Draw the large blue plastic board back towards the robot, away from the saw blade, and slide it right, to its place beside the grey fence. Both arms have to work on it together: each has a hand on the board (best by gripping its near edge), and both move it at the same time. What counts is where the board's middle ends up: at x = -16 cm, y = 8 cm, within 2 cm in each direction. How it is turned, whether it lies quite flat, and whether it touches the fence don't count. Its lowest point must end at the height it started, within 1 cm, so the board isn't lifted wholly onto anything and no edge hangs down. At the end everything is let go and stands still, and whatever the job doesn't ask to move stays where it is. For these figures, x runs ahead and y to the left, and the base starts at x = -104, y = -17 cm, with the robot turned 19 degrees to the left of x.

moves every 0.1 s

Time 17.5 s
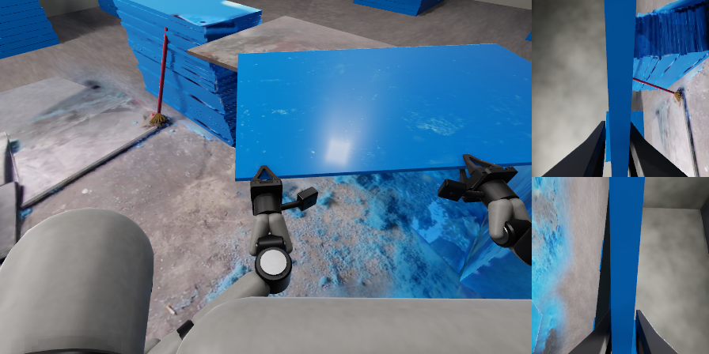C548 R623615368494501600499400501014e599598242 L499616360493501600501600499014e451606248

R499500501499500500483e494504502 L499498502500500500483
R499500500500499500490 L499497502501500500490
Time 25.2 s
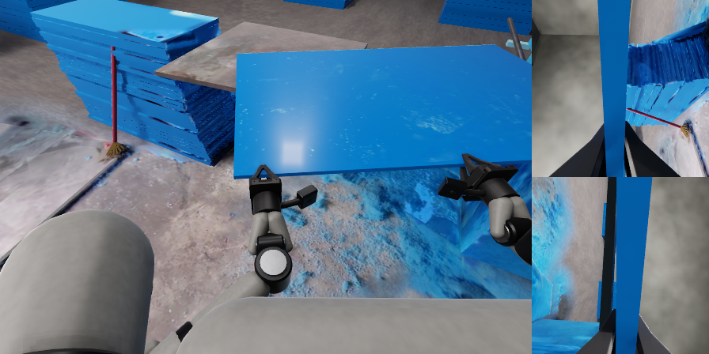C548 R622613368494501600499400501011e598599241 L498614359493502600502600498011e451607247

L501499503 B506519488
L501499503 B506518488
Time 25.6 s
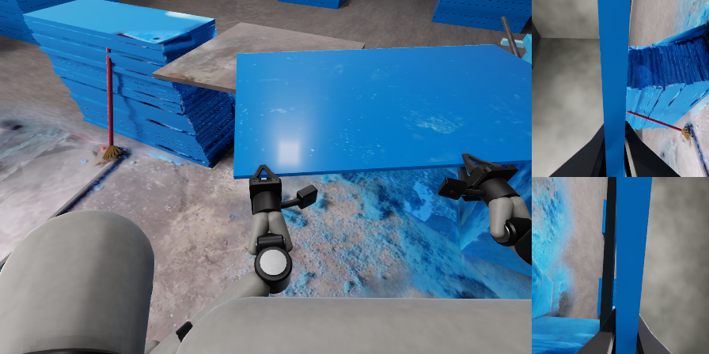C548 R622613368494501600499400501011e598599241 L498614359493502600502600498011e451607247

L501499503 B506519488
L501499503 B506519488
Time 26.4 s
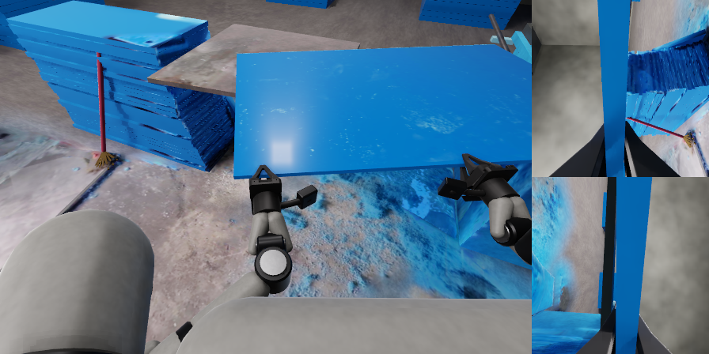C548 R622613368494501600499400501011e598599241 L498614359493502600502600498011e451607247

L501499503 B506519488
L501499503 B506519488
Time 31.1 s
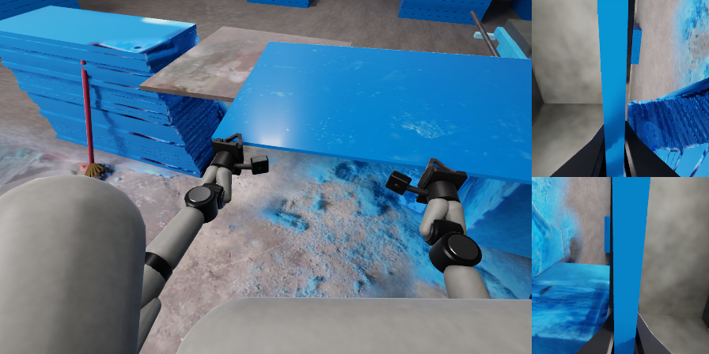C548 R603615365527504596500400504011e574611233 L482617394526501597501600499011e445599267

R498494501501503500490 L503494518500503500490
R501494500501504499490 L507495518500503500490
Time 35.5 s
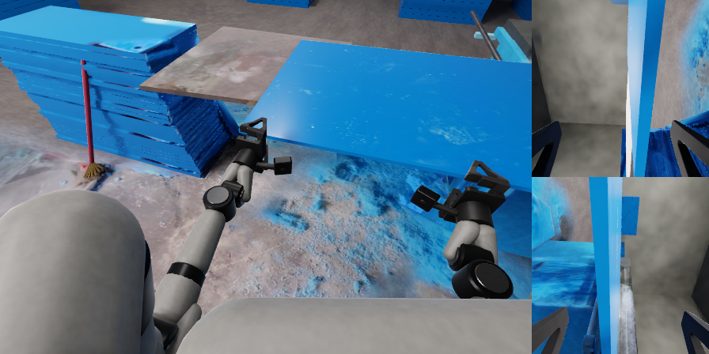C548 R613611348537499593497400500089e570611220 L500612390538495592504600504089e459606263

R499515482497501502500 L490519485495499502500
R500512486497501502500 L491515490496499502500
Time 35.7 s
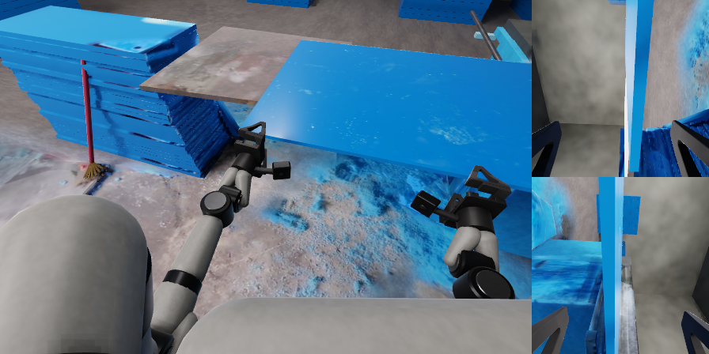C548 R613612345538499593497400500089e569610218 L499613387539496592503600503089e458607260

R499511488497501502500 L491514492496499501500
R499512489497501502500 L492515492496499501500
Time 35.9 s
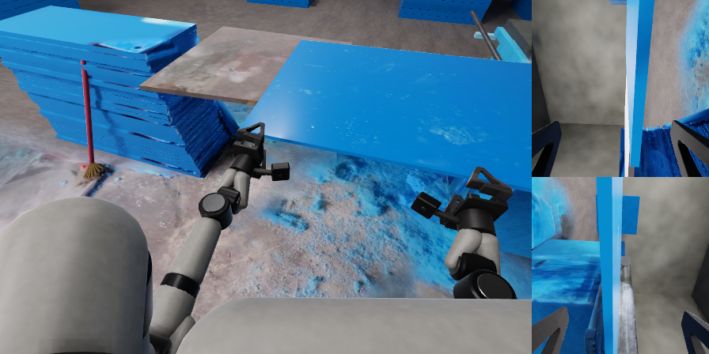C548 R612611344538499593497400500089e569610217 L498612386539495592503600503089e457607260

R500513489497501502500 L492515492496499501500
R500512488497501502500 L493516491496499501500
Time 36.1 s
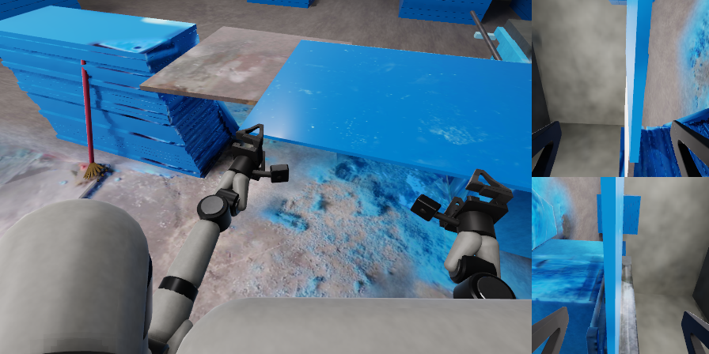C548 R611612343538499593498400500089e568610215 L498613385539495592503600504089e457608258

R499511488497501501500 L492515491496499502500e501503488
R500512491497500501500 L493515494496499502500e502503491
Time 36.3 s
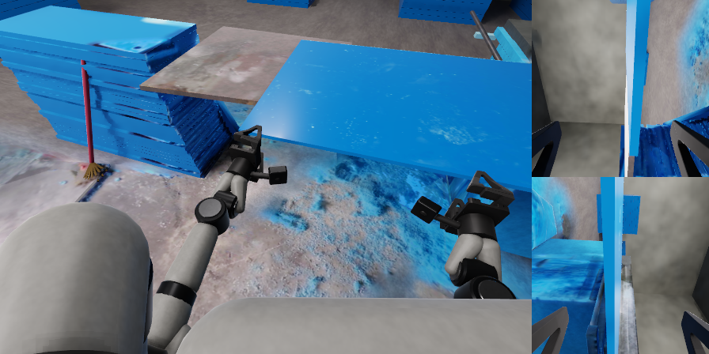C548 R611612342538499593497400500089e568610214 L496613384538495592503600504089e456608256

R501512494497500502500 L495515497495499501500
R502511495497501502500 L499514498496499501500
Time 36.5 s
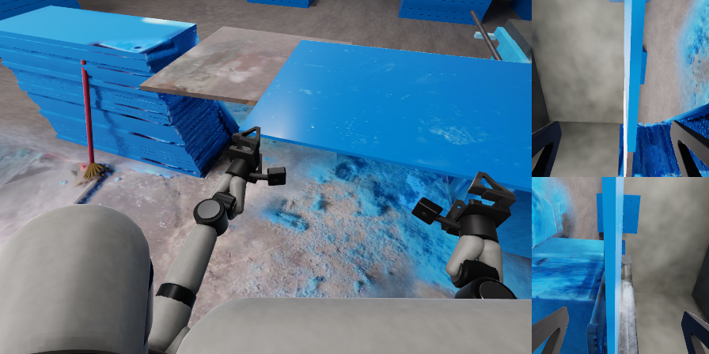C548 R611612341538499592497400500089e568609214 L496613383537496593503600503089e457608256

R501512496497501502500 L498512499496499501500
R501512496497500502500 L498513499496500501500
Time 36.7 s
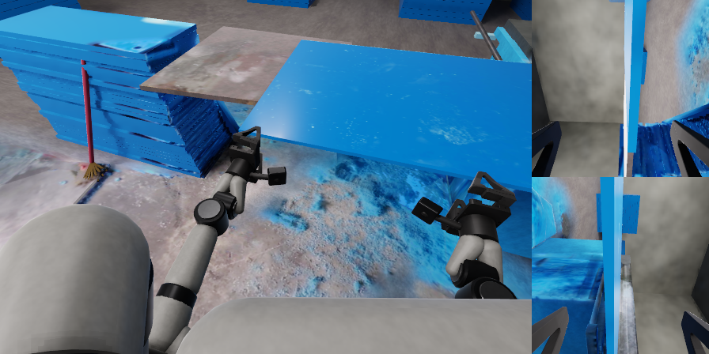C548 R611612341538499592497400500089e568609213 L496613383537497593503600503089e457608256

R501512496497500502500 L498513498496500501500
R501509497 L498511499
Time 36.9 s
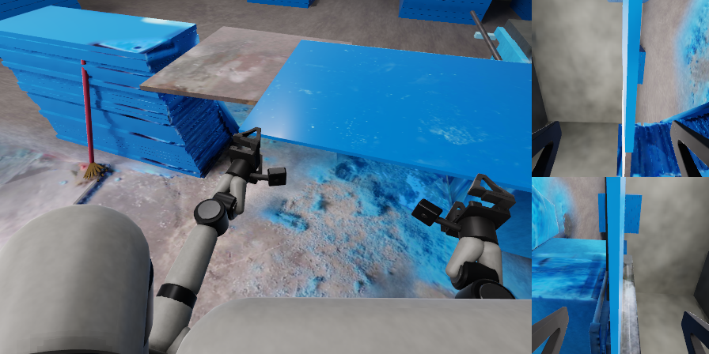C548 R611613340538500592498400501089e567609213 L496614383537497593502600502089e457609255

R501506498 L498508499
R500503499 L499504500
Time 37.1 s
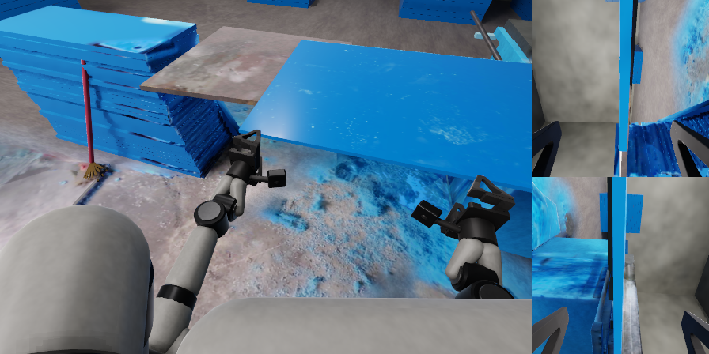C548 R612614340538501592498400501089e567609213 L496616383537499593502600500089e457609255

hold
hold
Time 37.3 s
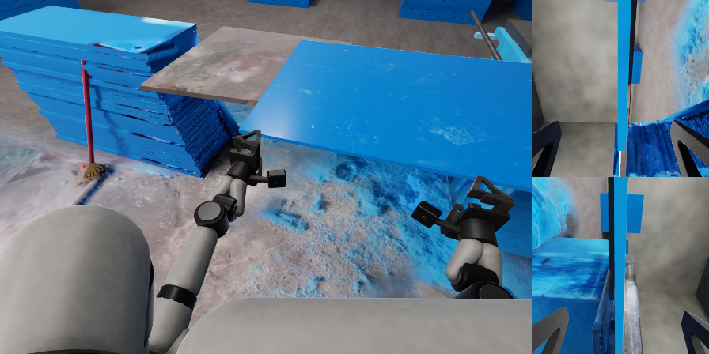C548 R612614340539501592498400502089e567609213 L496616383537499593502600500089e457609255

hold
hold
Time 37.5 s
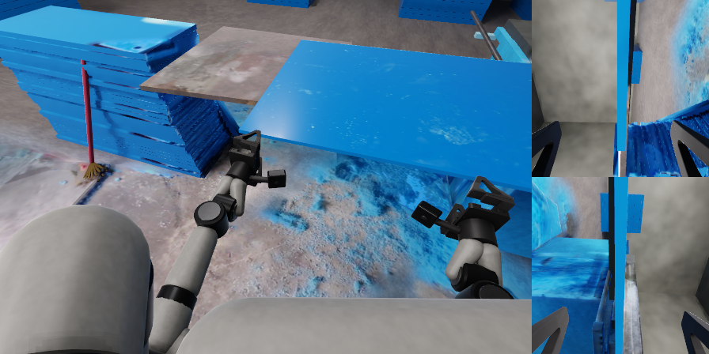C548 R612614340539501592499400502089e567609213 L496616383537499593502600500089e457609255

hold
hold
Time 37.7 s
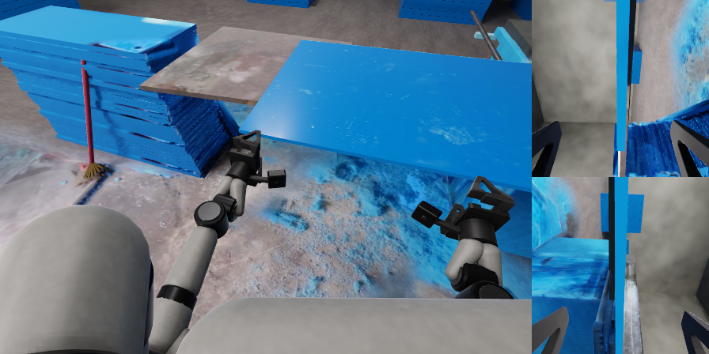C548 R612614340539501592499400502089e567609213 L496616383537500593502600500089e457609255

hold
hold
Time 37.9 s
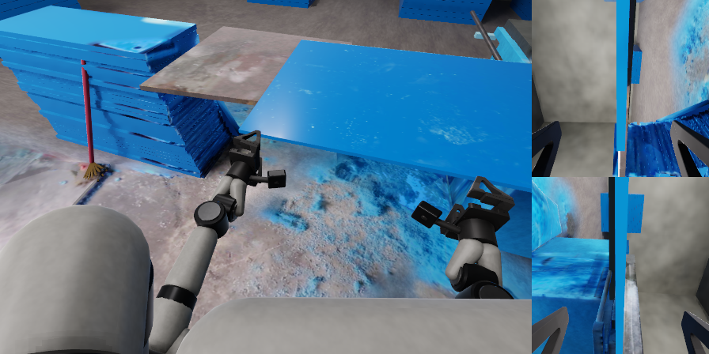C548 R612614340539501592499400502089e567609213 L496616383537500593502600500089e457609255

hold
hold
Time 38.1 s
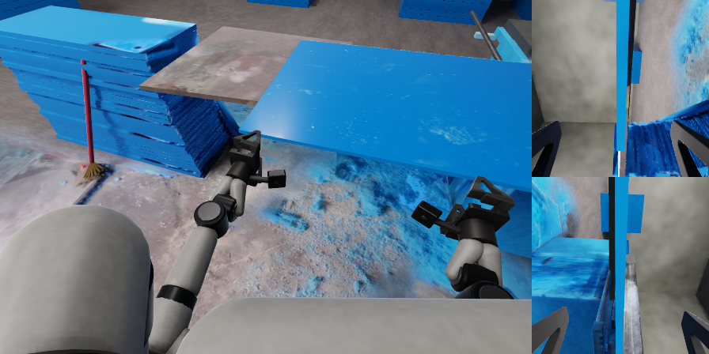C548 R612614340539501592499400502089e567609213 L496616383537500593502600500089e457609255

hold
hold
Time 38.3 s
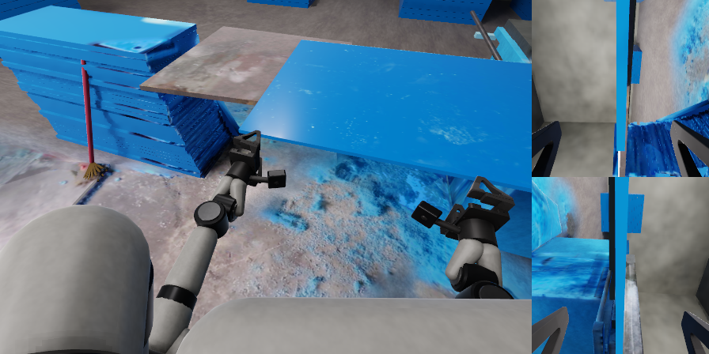C548 R612614340539501592499400502089e567609213 L496616383537500593502600500089e457609255

hold
hold
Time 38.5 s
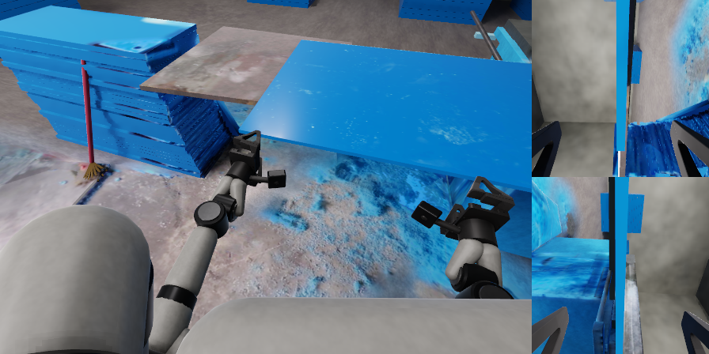C548 R612614340539501592499400502089e567609213 L496616383537500593502600500089e457609255

done
